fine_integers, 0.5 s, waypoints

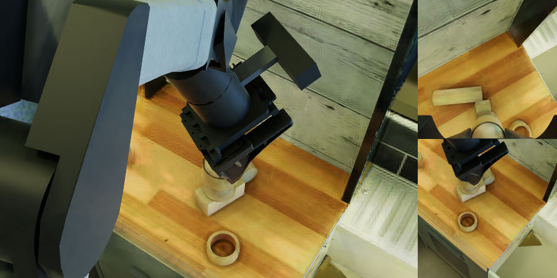R 352 74 86, 35 -23 -91, -50 -87 2, 44. Camera 16 -131 633, 51 34 -79, 56 -83 0
35177,7410,8647,28483,-7575,6192,4414

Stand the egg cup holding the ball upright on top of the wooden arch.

35646,7525,9311,28485,-7743,6339,7045
